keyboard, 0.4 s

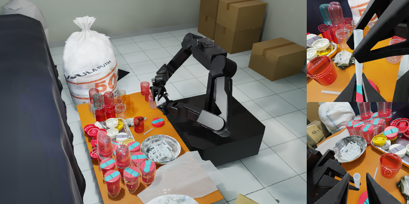R 19 1050 1564, -16 38 -91, -93 25 27, 28. L 35 1102 1550, -75 34 56, 60 0 80, 8. Camera 1268, 0 56 83, 100 0 0

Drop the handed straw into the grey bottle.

R> a1 x21 L> x3
